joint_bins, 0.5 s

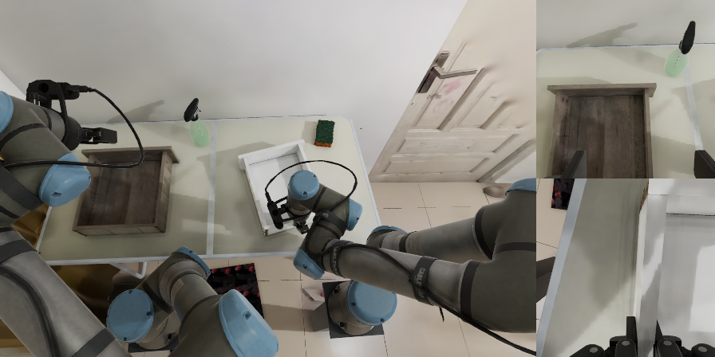R joints -34 -73 -148 -48 87 -51, 277 -149 56, 6 1 -100, 96 29 6, 12. L joints -46 -53 -109 -85 72 41, 376 356 435, 50 1 -87, -2 -100 -2, 87. Camera -84 -40 1028, 48 -2 -88, -6 -100 -1

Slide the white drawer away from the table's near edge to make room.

113 116 135 136 128 92 0 128 128 128 128 128 128 254
